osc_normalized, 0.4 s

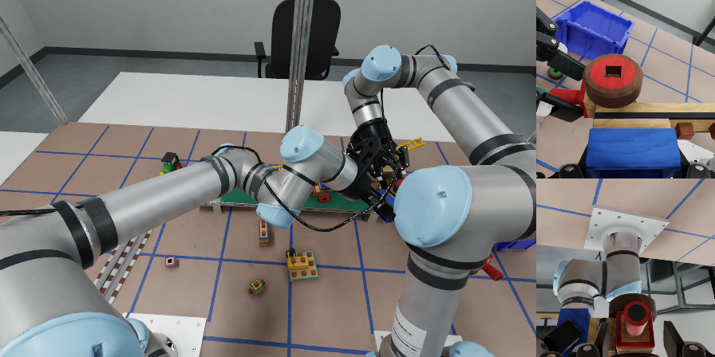R 381 -245 357, -82 -32 -48, 35 -94 3, 48. L 308 -207 360, 5 -75 -65, -91 -31 29, 64. Camera -110 57 897, 67 3 -74, 6 -100 1

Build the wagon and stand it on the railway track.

[0.052, 0.019, 0.030, 0.000, 0.000, 0.000, -0.08, 0.002, 0.000, 0.001, 0.000, 0.000, 0.000, 0.45]
